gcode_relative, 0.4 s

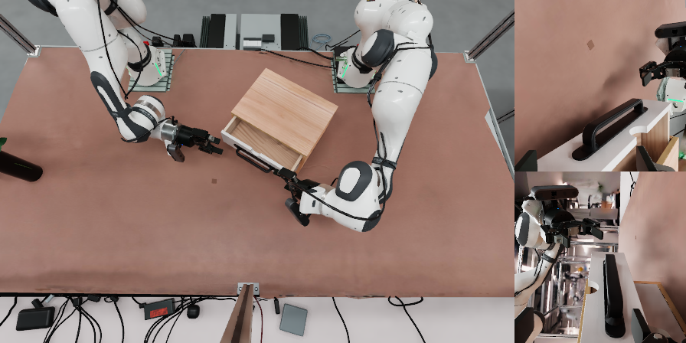R 470 -108 190, 31 95 0, 1 -1 -100, 89. L 599 112 204, -51 -60 -62, -37 -49 79, 88. Camera 858 24 1052, -32 0 -95, 0 100 1

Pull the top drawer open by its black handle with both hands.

T1 G91 G1 X0.4 Y0.7 Z-0.7
T2 G91 G1 X0.0 Y-0.3 Z-1.1 A-0.3 B0.2 C0.1 S88.8
